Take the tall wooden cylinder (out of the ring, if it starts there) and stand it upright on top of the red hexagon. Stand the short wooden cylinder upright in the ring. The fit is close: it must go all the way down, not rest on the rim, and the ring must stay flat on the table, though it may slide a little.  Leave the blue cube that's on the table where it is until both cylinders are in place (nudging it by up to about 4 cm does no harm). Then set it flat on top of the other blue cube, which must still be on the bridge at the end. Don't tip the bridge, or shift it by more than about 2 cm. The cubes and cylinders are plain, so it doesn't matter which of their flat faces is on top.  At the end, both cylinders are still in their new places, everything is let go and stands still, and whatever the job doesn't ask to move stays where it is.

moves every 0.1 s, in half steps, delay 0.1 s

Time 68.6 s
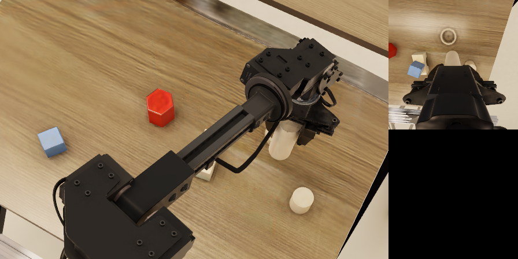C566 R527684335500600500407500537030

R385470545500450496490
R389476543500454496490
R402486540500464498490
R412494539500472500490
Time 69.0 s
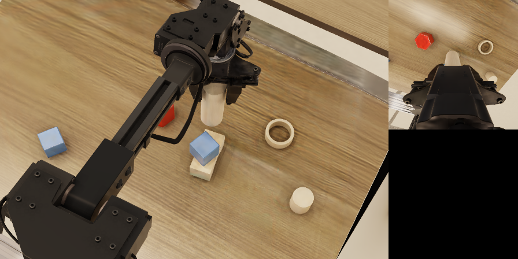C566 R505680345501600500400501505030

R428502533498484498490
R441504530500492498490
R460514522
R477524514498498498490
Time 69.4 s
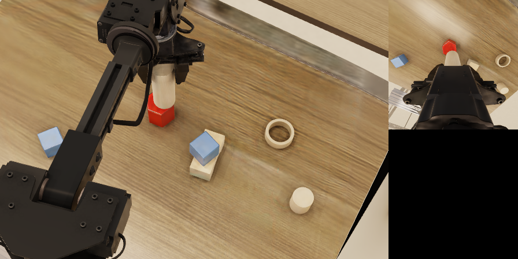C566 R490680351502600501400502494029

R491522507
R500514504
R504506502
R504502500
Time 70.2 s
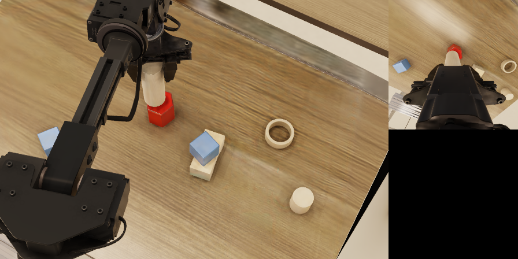C566 R488684353502600500400502494029

R504498500
R504498500
hold
R510506499
R516514500
R512518499
R508516499
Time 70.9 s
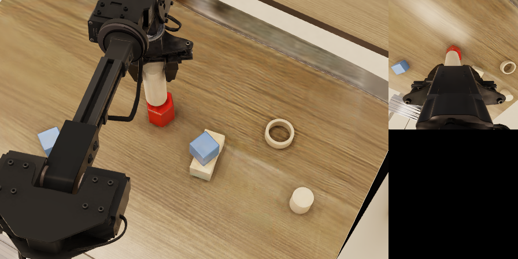C566 R488685353503600501400503494029

R506512499
R502508498
R502504498
R502504498
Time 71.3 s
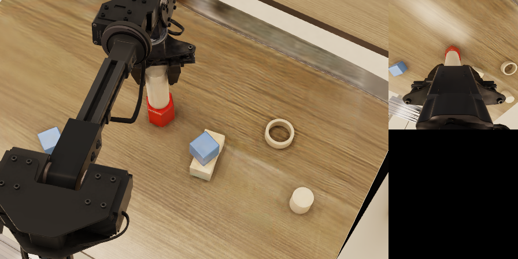C566 R489687354503600501400503494029

R504504498
R504504496
R502504498
R502504498
R502504498
R502502498
hold
R502502498500500502515
R500502500500500502516
R502502500500500500513
hold
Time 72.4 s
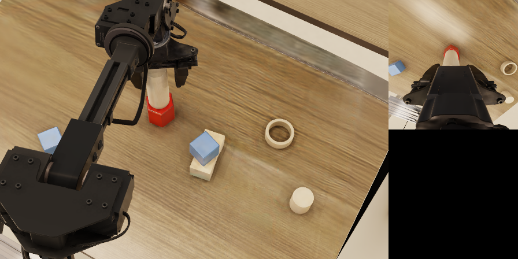C566 R490688353503600500400503494043

R498496502
R498496502
R498496502
R497466506502500498500
R497434512506500497500
R506428503506500499500
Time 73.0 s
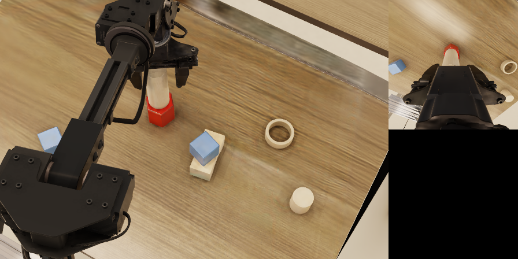C566 R490686353502600499400502494044

R519440490502502500500
R546460466502514502507
R576480445502526504507
R601502430500536502500
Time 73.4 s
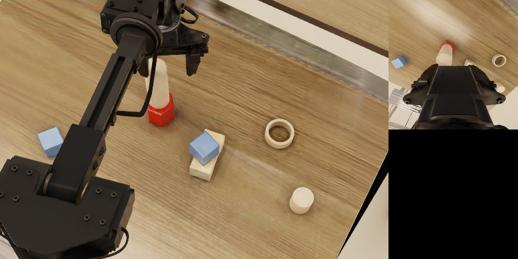C566 R495677350502600500400502498048

R610522424500540502500
R610540424500538502500
R608550426500536502500
R599560429500532504500
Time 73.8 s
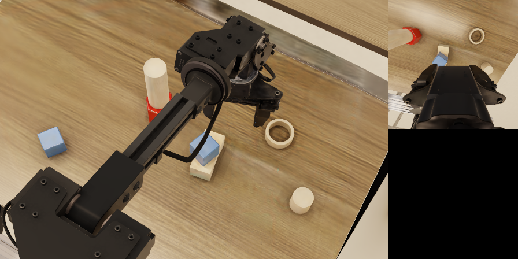C566 R516682336502600499402502522050

R593566429498528504500
R575572437498520504500
R557572447498512502500
R536564461500506504500
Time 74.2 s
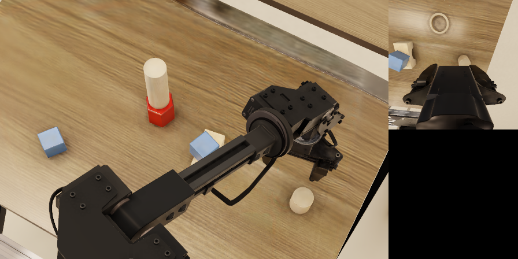C566 R533694324502600500407502535050

R519558474
R508542485
R501530490
R500514496
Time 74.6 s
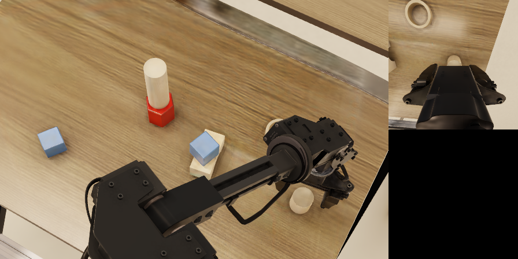C566 R537704320501600500407501536050

R498506498
hold
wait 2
R500516498
R500528496500498500500
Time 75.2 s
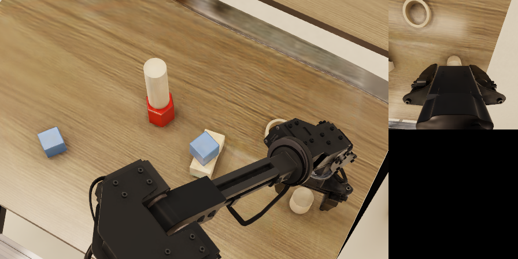C566 R537705319501600500407501537050

R498528496
R498522498
R500510500500502500460
R498504498500502500460
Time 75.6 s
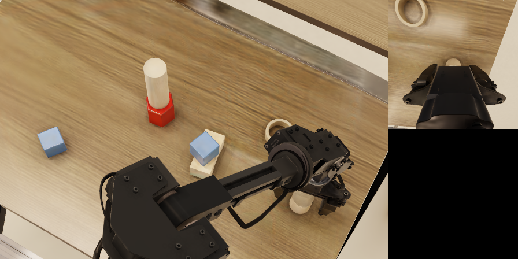C566 R537710319501600500407501536043

R500502498500500500464
R500500500500500500473
R498502500500500500473
R500502500500500500473
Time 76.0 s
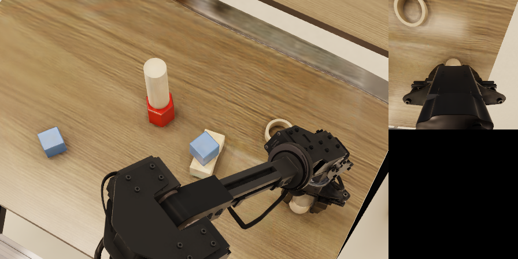C566 R537710319501600500407501536028

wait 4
R503472508500500498490
R504444519501498494490
R500430542
R496428564
R486448581500496498490
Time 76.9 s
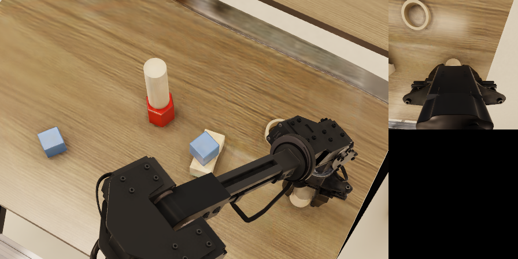C566 R537704322499600499408500538028

R479472586
R480490580498496500490
R479504570
R480518558
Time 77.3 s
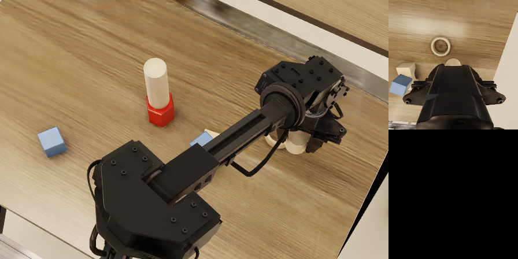C566 R535697337501600500408501539028

R481524546
R484530523
R485530509
R490520503
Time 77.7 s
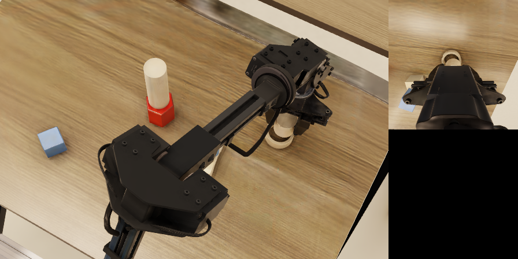C566 R532702344500600500407500538028

R492514503
R494506503
R493500505
R496498504
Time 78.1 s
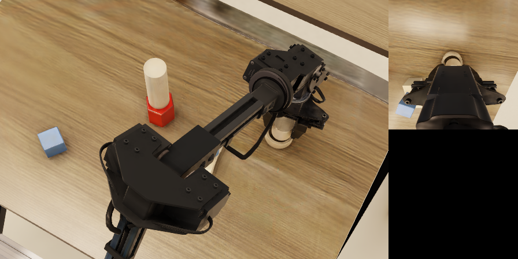C566 R532705344501600500407501538028

R495498506
R495498506
R495498506
R498496504
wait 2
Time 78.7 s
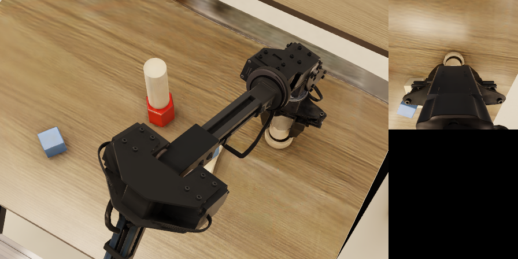C566 R531705344501600499407501537028

hold
R500506500
R500512500
R502514500
R502512502
R500518500
R500522498500498500490
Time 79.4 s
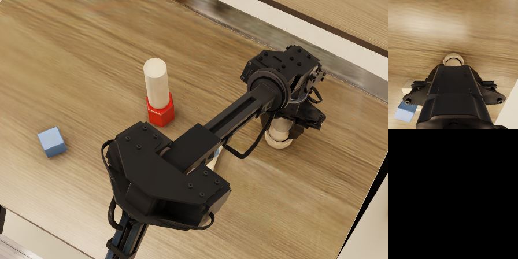C566 R531707345501600499407501537028

R498518498
R498514500
R500506502
R498504500
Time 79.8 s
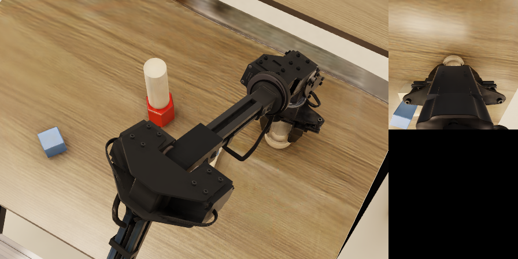C566 R531710345501600499407501537028

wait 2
R500502500500500500517
R500502500500500502517
R500502500500498500514
hold
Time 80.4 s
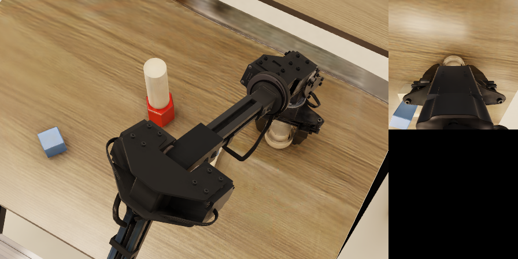C566 R531710345501600499407501537042

hold
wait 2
R501470506502500498500
R507438511504502496500
R486422499502496498507
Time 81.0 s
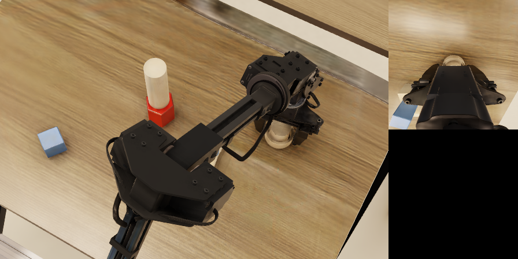C566 R531710344500600498407501537043

R465418486500490498507
R430422479502474496500
R398440470502462498500
R378458474504454498500
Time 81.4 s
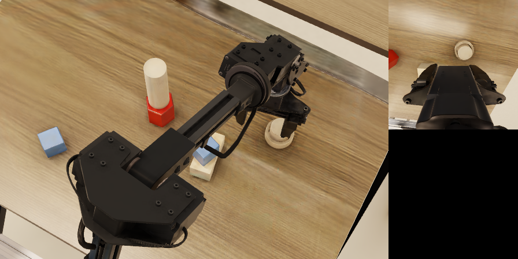C566 R521697341500600497404500527050

R371472479504450498500
R369488483504450498500
R368494491504448500500
R368502497502450500500
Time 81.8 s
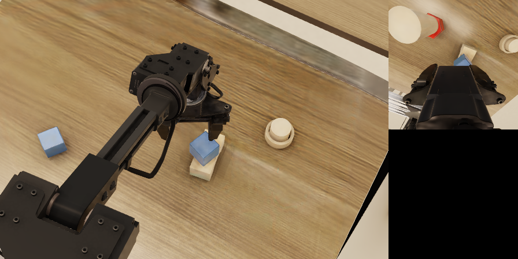C566 R496694337500600497400500494050

R369510501504454498500
R371520505502460500500
R375528508500464500500
R390528515500472500500
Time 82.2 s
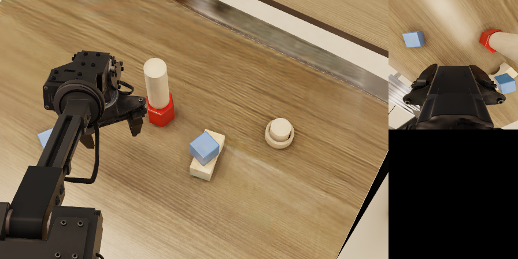C566 R471696338500600500406500465050

R404526517500482500500
R428530515500490500500
R446528517
R471526505
